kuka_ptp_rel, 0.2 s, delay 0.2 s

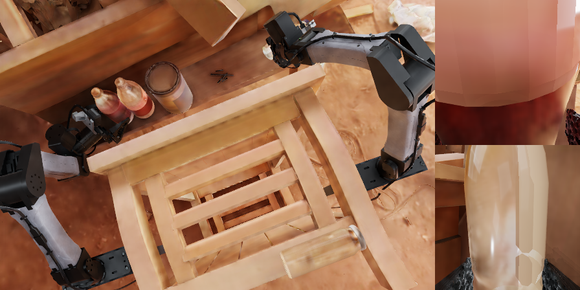R joints 24 118 74 -14 18 96, 468 -294 23, 59 -9 -80, -80 -24 -56, 50. L joints -5 137 52 71 55 11, 443 261 14, 47 -87 -13, -88 -48 2, 90. Camera -9 -8 890, 26 0 -97, -32 -94 -9

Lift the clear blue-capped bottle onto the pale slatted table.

R: PTP_REL {A1 -1.46, A2 -7.27, A3 -4.06, A4 -3.53, A5 -3.30, A6 1.76}
R: GRIP(33.8)
L: PTP_REL {A1 5.66, A2 -4.65, A3 -5.37, A4 -2.85, A5 5.43, A6 3.87}
